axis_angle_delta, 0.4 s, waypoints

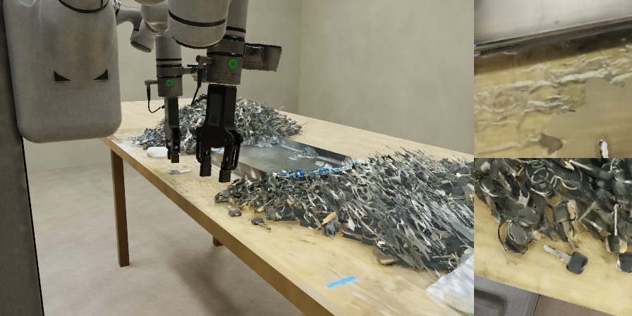R 158 -312 99, -12 -3 -99, 29 -96 -1, 39. L 212 33 43, 0 -1 -100, -13 -99 1, 31. Camera -143 -946 298, 46 85 -25, 88 -47 0

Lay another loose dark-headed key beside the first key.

right position: 4.2 2.7 -3.6; rotation: 0.06 -0.10 0.99 41.2; gripper: 3.8
left position: 2.0 9.4 3.1; rotation: 0.01 -0.01 -1.00 35.9; gripper: 3.1
